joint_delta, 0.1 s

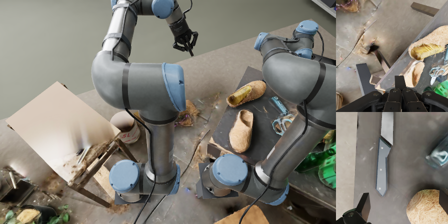R joints -115 -114 -92 -61 85 90, 510 -606 113, -1 -9 -100, -90 43 -3, 87. L joints -95 -110 -74 -104 62 -7, 534 -109 282, -31 -45 -84, 16 -89 42, 0. Camera -157 43 952, 49 -3 -87, -6 -100 0

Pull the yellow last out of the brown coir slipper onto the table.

R585599351581427436501 L500500500500500500501
